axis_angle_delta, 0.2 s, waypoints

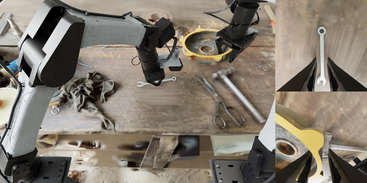R 394 -316 73, -9 -5 -99, -79 -60 10, 42. L 325 -59 14, 5 -25 -97, -98 -21 0, 29. Camera -93 -2 555, 56 2 -83, 2 -100 -1

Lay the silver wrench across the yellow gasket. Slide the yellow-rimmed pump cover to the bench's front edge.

right position: 0.0 0.0 0.0; rotation: 0.40 -0.90 0.15 0.1; gripper: 0.0
left position: 0.0 0.1 -0.1; rotation: 0.97 0.26 0.02 0.5; gripper: 0.0
